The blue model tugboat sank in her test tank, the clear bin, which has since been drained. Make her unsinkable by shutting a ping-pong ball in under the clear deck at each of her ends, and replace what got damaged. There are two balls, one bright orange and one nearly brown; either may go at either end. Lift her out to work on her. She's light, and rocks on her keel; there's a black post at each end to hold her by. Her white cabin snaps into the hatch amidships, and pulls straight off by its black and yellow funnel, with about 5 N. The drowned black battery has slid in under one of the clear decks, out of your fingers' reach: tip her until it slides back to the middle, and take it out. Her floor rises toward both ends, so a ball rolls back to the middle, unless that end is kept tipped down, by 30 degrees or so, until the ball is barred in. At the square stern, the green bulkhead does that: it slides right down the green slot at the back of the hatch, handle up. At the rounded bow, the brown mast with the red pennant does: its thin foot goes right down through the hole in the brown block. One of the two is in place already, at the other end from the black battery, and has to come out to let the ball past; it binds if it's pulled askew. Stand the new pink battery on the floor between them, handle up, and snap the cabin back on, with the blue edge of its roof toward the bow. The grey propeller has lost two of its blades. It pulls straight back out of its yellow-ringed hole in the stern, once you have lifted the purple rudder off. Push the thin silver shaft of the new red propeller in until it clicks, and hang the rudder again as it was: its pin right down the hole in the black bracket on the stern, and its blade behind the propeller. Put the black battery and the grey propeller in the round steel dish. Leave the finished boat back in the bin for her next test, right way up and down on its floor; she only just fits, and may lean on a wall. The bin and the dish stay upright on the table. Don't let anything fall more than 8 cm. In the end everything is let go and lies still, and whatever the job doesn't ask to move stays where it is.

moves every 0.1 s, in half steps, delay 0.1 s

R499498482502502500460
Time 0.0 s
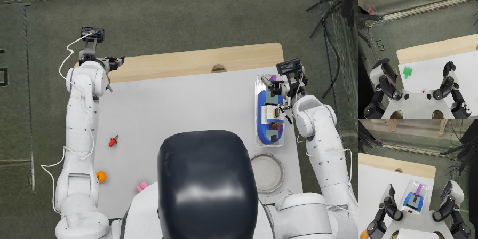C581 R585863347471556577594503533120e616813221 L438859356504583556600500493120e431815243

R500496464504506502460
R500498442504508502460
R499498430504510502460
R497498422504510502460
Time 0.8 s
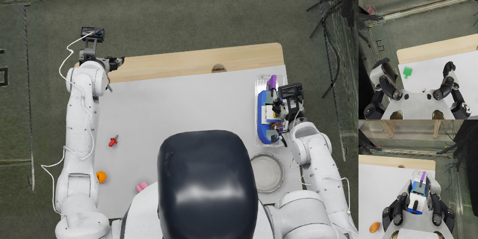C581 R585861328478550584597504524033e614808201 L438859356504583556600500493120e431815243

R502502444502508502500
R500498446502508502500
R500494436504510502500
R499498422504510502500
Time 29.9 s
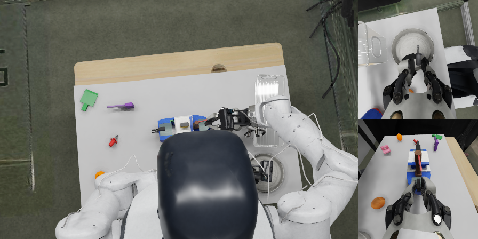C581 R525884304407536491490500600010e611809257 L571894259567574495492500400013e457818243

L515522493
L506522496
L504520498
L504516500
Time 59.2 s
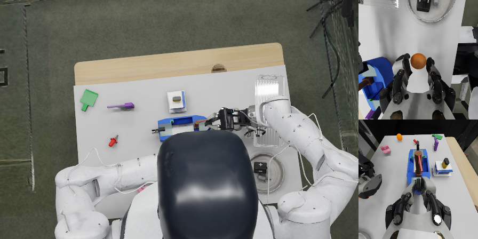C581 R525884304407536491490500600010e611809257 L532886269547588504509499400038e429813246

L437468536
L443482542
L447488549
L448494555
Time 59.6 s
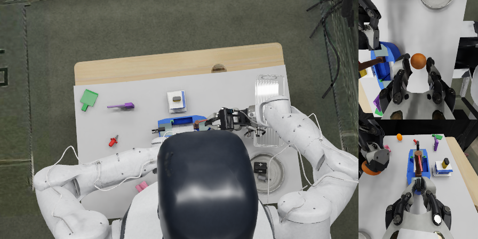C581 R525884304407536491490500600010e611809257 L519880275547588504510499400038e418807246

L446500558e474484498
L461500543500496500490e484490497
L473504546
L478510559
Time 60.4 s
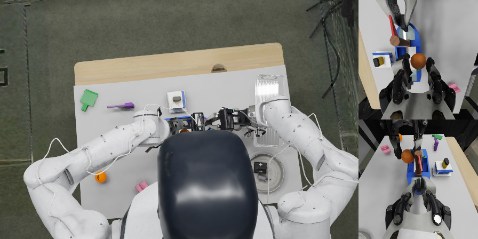C581 R525884304407536491490500600010e611809257 L507882295547588505511499401038e415803250

L498526534
L498522528
L501518522
L499510514
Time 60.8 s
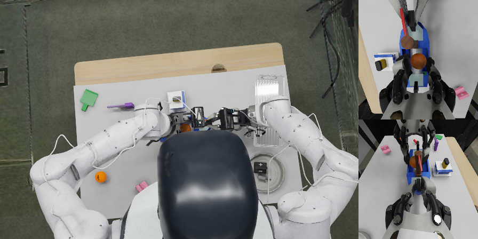C581 R525884304407536491490500600010e611809257 L507887300548588505511499401038e418804253

L499510508
L500512504
L500514502
L502514502
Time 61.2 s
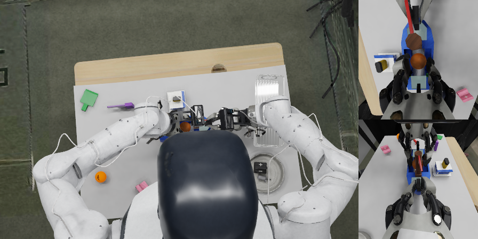C581 R525884304407536491490500600010e611809257 L507889302547588505511499401038e420804253

L502514500
L500514500
L500508500
hold
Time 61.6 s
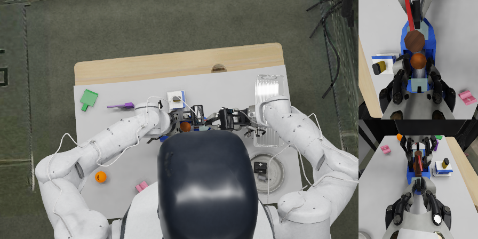C581 R525884304407536491490500600010e611809257 L507891302548588505511499401038e421805254

hold
hold
L500502500500500500514
L500502500500500500509
L498500500500500500507
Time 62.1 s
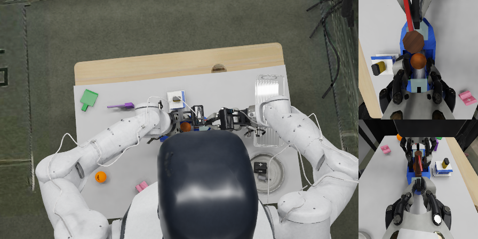C581 R525884304407536491490500600010e611809257 L508892302548588504511499401041e421805254

hold
hold
hold
L498490502
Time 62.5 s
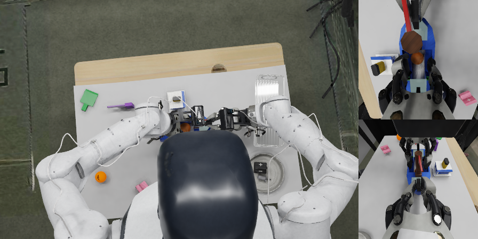C581 R525884304407536491490500600010e611809257 L508892302548588504511499401043e421805253

L498480502
L494458502502500496500
L490438501503500490500
L472452500503498480500
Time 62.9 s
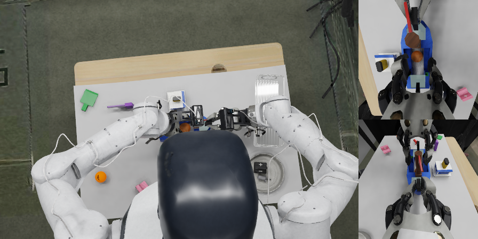C581 R525884304407536491490500600010e611809257 L507888301548587504511499401045e419804253

L458472499504498470500
L442494492502498466500
L443500490502500464500
L439504490502498464500
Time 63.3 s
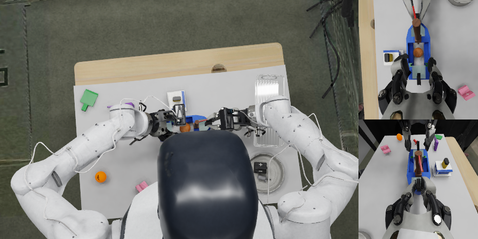C581 R525884304407536491490500600010e611809257 L499880301568573507511500401045e407799246

L440504492502498464500
L460506495499498480500
L466506496499498484500
L472496496502500476500
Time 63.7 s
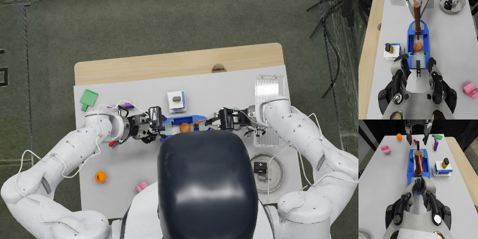C581 R525884304407536491490500600010e611809257 L490880300582556509511500401045e402798240

L460508493501498480500
L474506496501498488500
L492512497501498488500
L506512500501500482500
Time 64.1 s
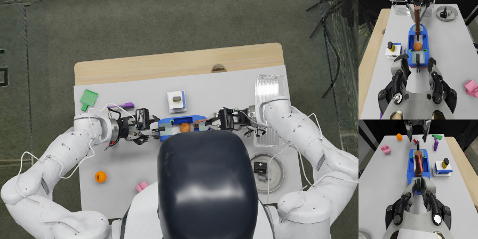C581 R525884304407536491490500600010e611809257 L484880299589545510512500401045e402799240

L510516499499500488500
L512512503
L514506503
L516504501
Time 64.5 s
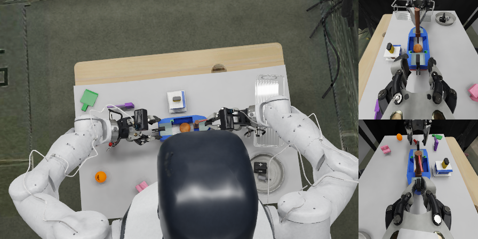C581 R525884304407536491490500600010e611809257 L486882299592538510512499401045e406801241

L514506501
L510504501
L504504500
hold
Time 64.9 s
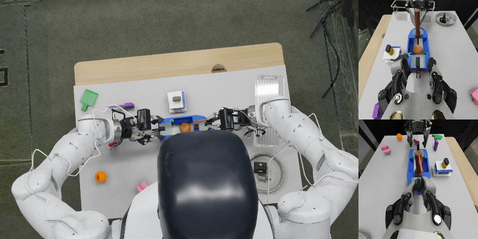C581 R525884304407536491490500600010e611809257 L488883300592538510511499401045e407802242

hold
hold
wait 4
L500500500500500500460
L500500500500500500460
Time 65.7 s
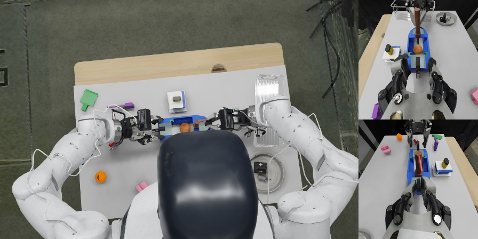C581 R525884304407536491490500600010e611809257 L488883300592538510512499401039e407802242

L500498500500500500468
L500498500500500500487
L500500500500500500490
L500500500500500500490
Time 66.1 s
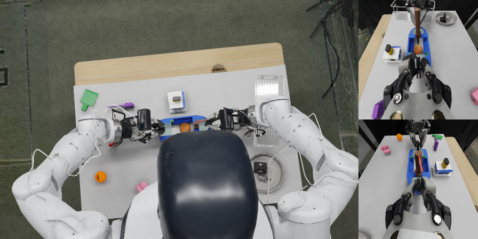C581 R525884304407536491490500600010e611809257 L488883300592538510512499401010e407802242

L500500500500500500490
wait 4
R500500500500500500531
R500500500500500500531
R500500500500500500524
R500500500500500500506
hold
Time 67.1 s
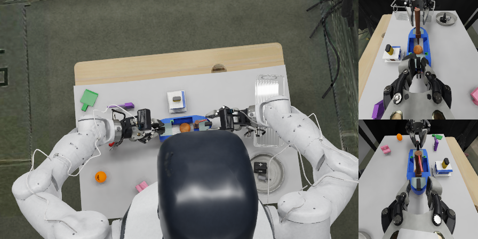C581 R525884304407536491490500600040e611809257 L488883300592538510512499401010e407802242

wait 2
R504498500
R510496501
R534480502 L500498500
R552466504 L500496500
R540476507e532468508
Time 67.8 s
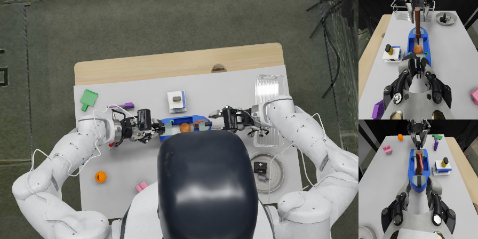C581 R528882304407536490490500599040e613807257 L488883300592538510512499401010e407802242

R514476503500498498500e523470512 L502488502500500504490
R502470496502496496500 L504480502500500506490
R488480499 L508472503501500508490
R474500496 L512468503499500510490
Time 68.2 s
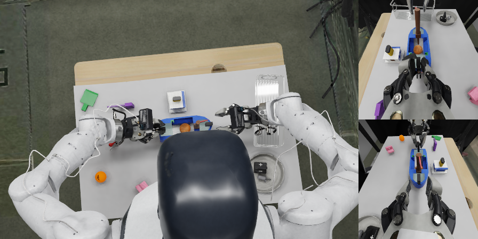C581 R533877305408537490489500599040e619802257 L489881300590542510512499401010e405801241

R478504495 L516464503499500512490
R490500497e499492514 L516464503499500514490
Re503486516 L518462505501500514490
L520462507501502514490e485478511
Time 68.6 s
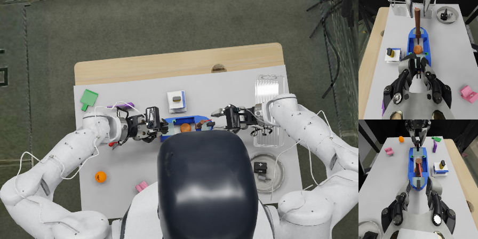C581 R529877304407537490490500599040e618802258 L491876299585552510512498401010e401798240

L520464507501502514490e489480515
L520466507501502516490
L522470505499500516490
L526470508501500516490
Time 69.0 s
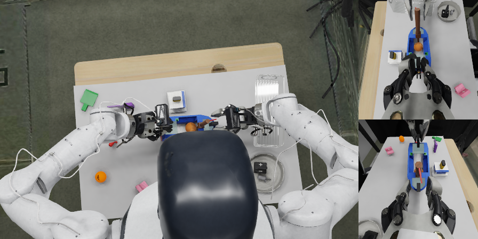C581 R529877304408537490489500599040e619801260 L495871300578562508512498401010e400795242

Re503488512 L526470508501502514490
Re503486514 L526472506499502512490
L520478507501500510490
L518484507501500508490
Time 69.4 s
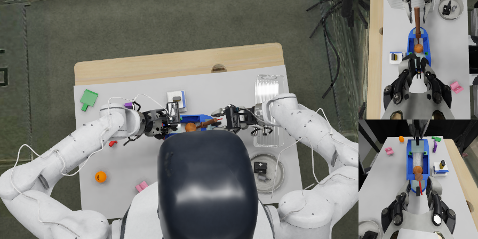C581 R529877304408537490489499599040e619799261 L499867300571570508512499401010e401794245

L516488505499500508490
L516490505499500508490
L514490505501502508490
L514494503502502506490
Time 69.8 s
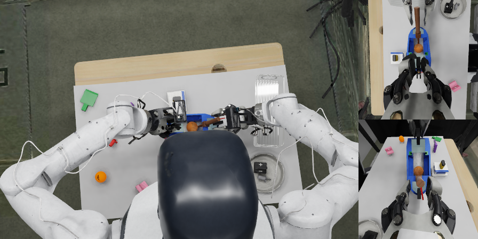C581 R529877304408537490489499599040e619799261 L501865301566575507512499401010e403794247

Re501490510 L514496503500500506490
Re501490510 L510496503
L506494504
L500496504
